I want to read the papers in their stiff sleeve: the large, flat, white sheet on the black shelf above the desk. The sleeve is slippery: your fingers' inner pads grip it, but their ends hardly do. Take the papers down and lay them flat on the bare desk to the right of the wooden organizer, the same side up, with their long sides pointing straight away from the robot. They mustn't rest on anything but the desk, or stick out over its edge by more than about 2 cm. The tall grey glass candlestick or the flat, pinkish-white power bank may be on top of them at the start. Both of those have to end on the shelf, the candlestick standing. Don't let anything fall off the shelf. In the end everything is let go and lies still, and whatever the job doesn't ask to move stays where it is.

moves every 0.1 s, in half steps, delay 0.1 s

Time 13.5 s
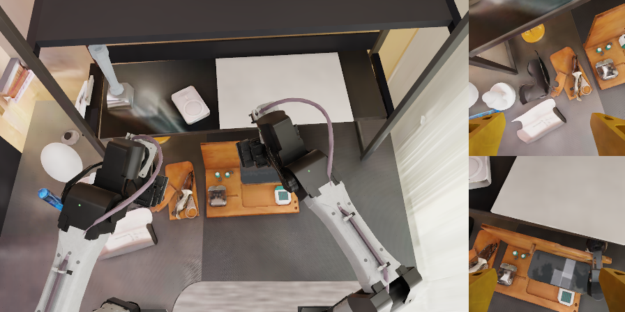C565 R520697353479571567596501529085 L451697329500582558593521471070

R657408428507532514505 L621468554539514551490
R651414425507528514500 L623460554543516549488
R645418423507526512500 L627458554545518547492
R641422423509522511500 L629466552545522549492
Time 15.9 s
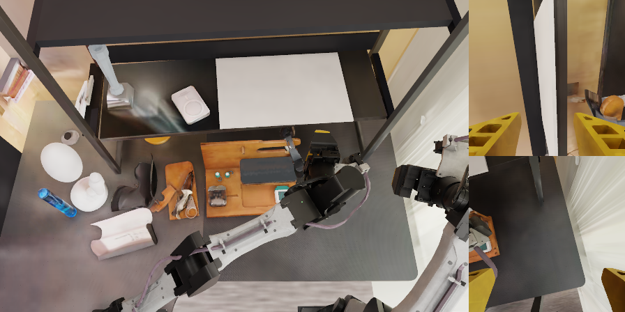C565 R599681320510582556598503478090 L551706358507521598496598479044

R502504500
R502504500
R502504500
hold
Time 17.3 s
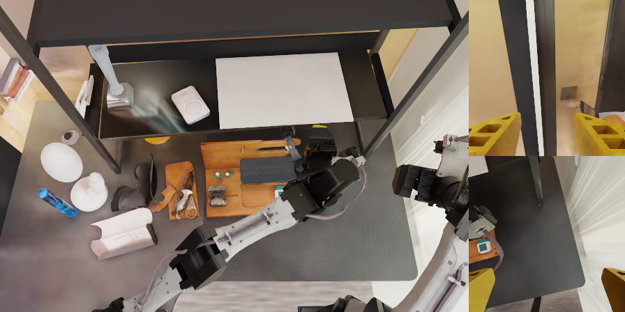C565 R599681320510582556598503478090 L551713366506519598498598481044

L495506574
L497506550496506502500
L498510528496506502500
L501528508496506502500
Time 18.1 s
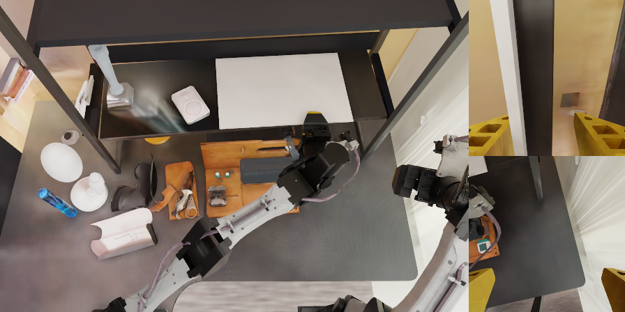C565 R599681320510582556598503478090 L550716377506517598501599483044

L499522458492504507500
L503522452494504506500
L505520446494504506500
L505520446494504506500
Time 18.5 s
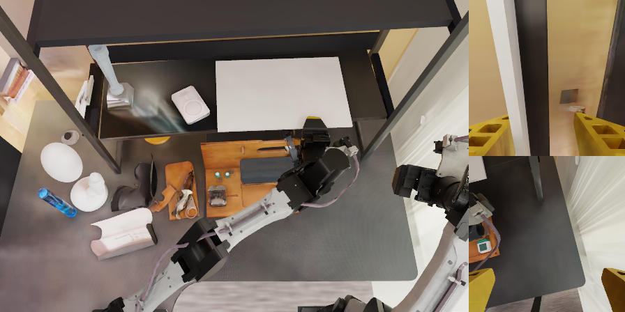C565 R599681320510582556598503478090 L549716372505517598499598483044

L505520446492504505500
L503496458492504503500
L502472468494504504500
L499470490506500502500
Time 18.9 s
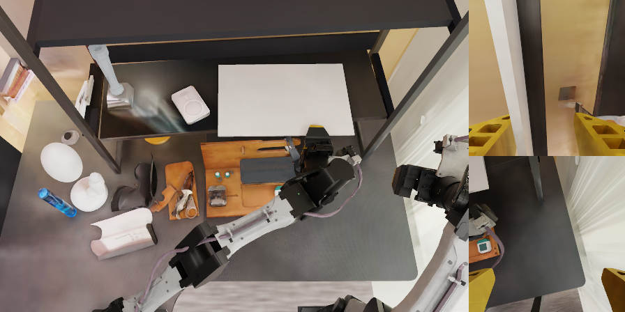C565 R599681320510582556598503478090 L550716367505519598497598481044

L496468506520496499500
L489474519528492502500
L478508527523488515500
L483532519510490525500
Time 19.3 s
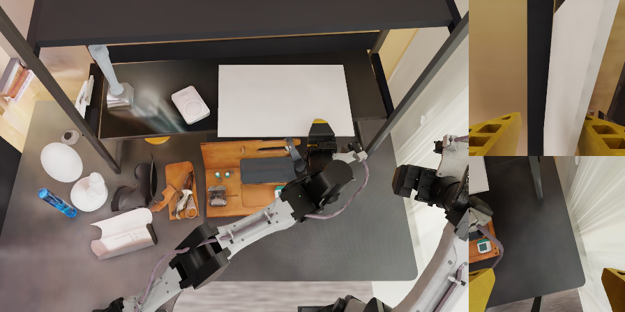C565 R599681320510582556598503478090 L552706367505504600508600496044

L487544513500494526500
L485534511497496520500
L485524509497498514500
L487524511495498512500
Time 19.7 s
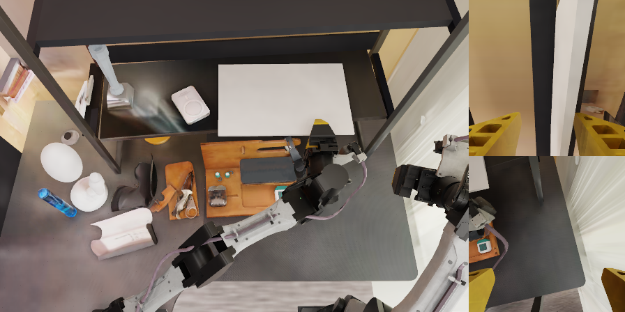C565 R599681320510582556598503478090 L552708368503499600502600501044

L487524511495498510500
L489514509498498506500
L492510505
hold
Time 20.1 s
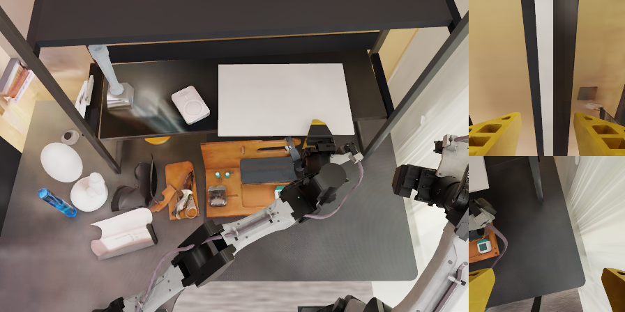C565 R599681320510582556598503478090 L550711369502501600498600499044

L500496498
L500492498
L500492498
L500492498
L502492498
L500492498
L500492498
L500492498
L500492498
L500492498500500498460
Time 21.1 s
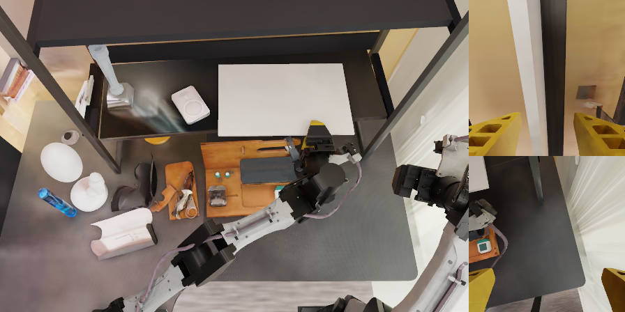C565 R599681320510582556598503478090 L550712369502501600496600499044

L500492498500500498460
L500492498500500498481
hold
hold
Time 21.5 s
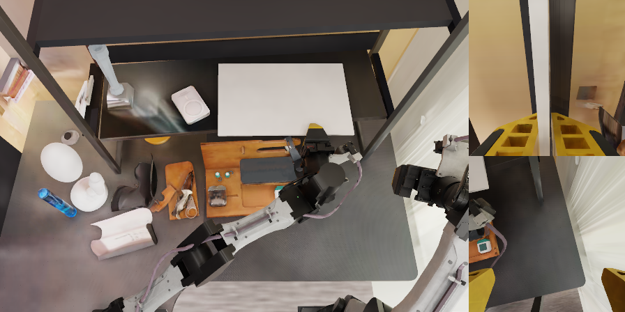C565 R599681320510582556598503478090 L550711369502501600498600499005

hold
L502482496
L500466494
L501450484
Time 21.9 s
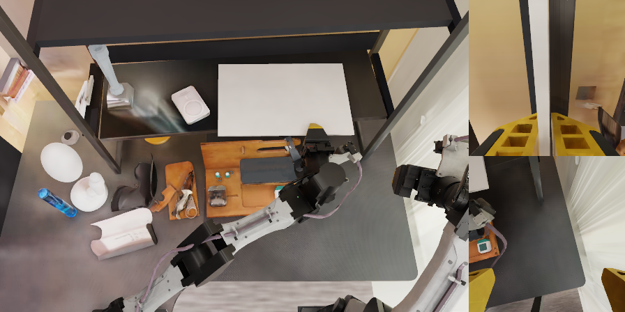C565 R599681320510582556598503478090 L550711369502502600498600498005

L498438474
L494432464
L497426452
L497428454504500494496
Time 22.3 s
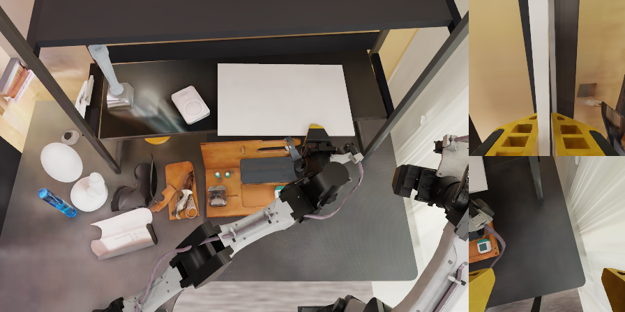C565 R599681320510582556598503478090 L550709366502504600494600496005

L491428459506498492496
L486436475506498492496
L483444487504496492496
L485450491504496492496
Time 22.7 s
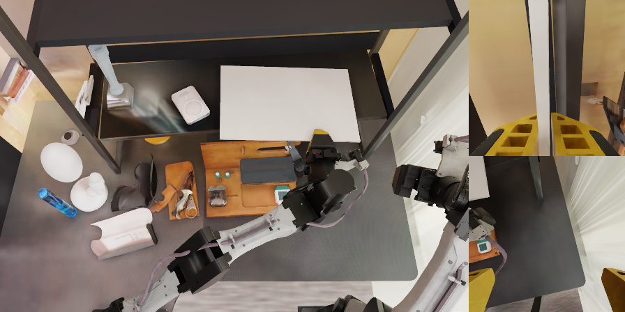C565 R599681320510582556598503478090 L551706362503504600494600496005

L486450493504496492496
L487448491507498490496
L487448491507498490496
L488450493507498490496
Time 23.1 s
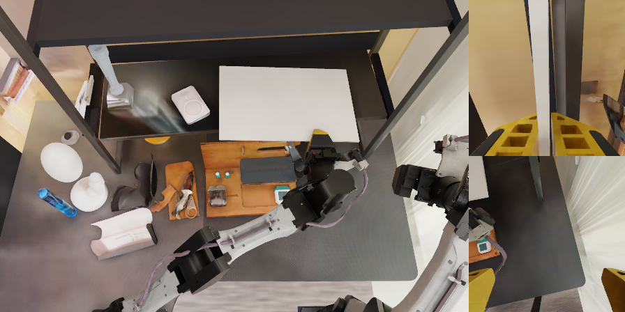C565 R599681320510582556598503478090 L550705362502504600494600496005

L492464494504498494496
L498484496
L504500498
L506504500
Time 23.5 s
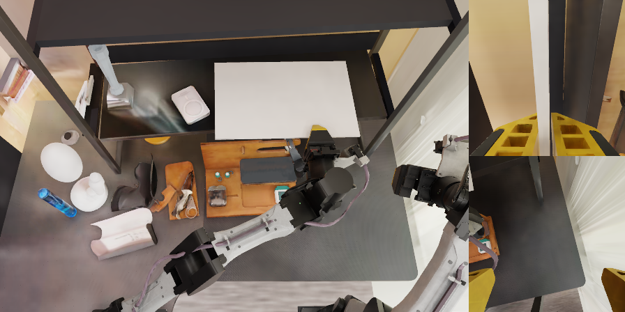C565 R599681320510582556598503478090 L548699361500501600497600499005

L506504500
L504504500
L504504500
L504506502
L504506502
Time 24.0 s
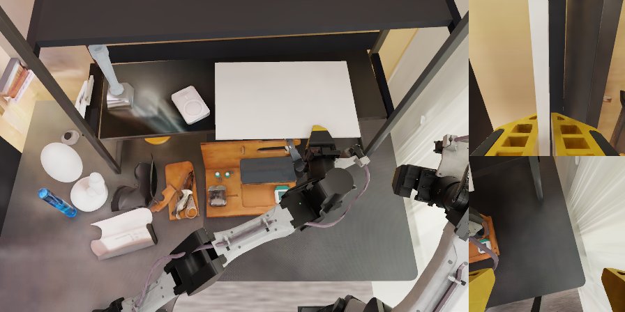C565 R599681320510582556598503478090 L549699361500501600498600499005

L504506502
L504506502
L504504502
L498502466500510500496
L490500431500520500496
L483500381498536504496
L479480350498546502496
L477468348500560498496
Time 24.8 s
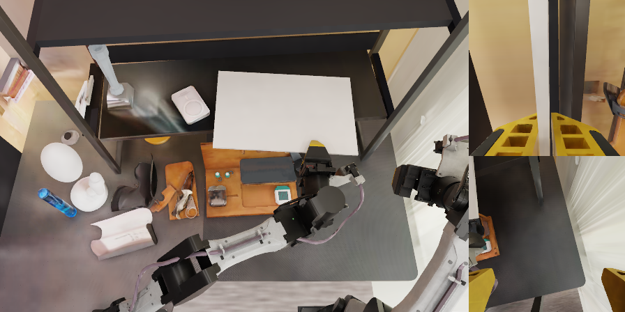C565 R599681320510582556598503478090 L547702349511502599496600499005

L479470360500568496496
L485490391500574500496
L493510413500578504496
L501520426500582506496
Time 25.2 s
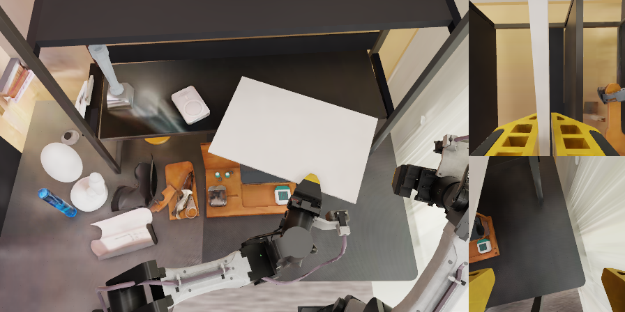C565 R599681320510582556598503478090 L543695326543500590500600500005

L504520428500584506496
L502514430500586504496
L499510424500586502496
L497510418500588502496
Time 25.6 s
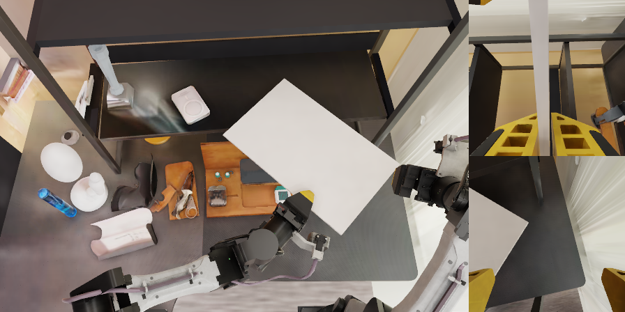C565 R599681320510582556598503478090 L542697317574502567498600499005

L497510414500590502496
L496514410500590502496
L492514405500590502496
L522538411500584504496
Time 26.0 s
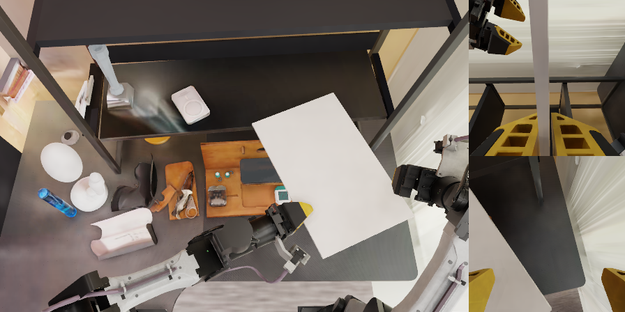C565 R599681320510582556598503478090 L541697307595502533498600499005

L551558419500576508496
L592592446497554514496
L620616473495532518496
L619620495499516516496
